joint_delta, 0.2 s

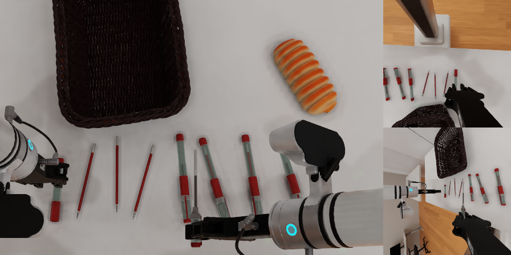R joints 15 99 -115 -109 72 69 39, 214 1 139, -1 71 -70, 2 -70 -71, 13. L joints -59 -68 -24 -94 97 -61 121, 291 227 79, -1 -1 -100, -2 100 -1, 23. Camera 150 -2 848, 28 2 -96, 2 -100 -1

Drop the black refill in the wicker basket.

R500500500500500500500487 L483589430440400477535500
